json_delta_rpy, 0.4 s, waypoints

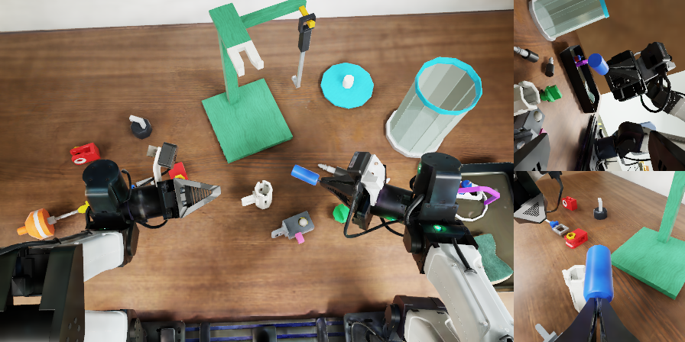R 251 -122 171, 46 84 -29, 87 -48 -3, 4. L 244 80 171, 16 -99 -5, -33 -10 94, 64. Camera -1 5 890, 36 0 -93, -4 -100 -1

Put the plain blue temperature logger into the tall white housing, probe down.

{"right": {"position": {"x": -7.5, "y": 52.1, "z": -0.4}, "rotation": {"roll": 6.8, "pitch": -1.6, "yaw": 14.7}, "grip": 0.00}, "left": {"position": {"x": 0.0, "y": 0.1, "z": 0.1}, "rotation": {"roll": -0.1, "pitch": -0.3, "yaw": -0.3}, "grip": 0.69}}
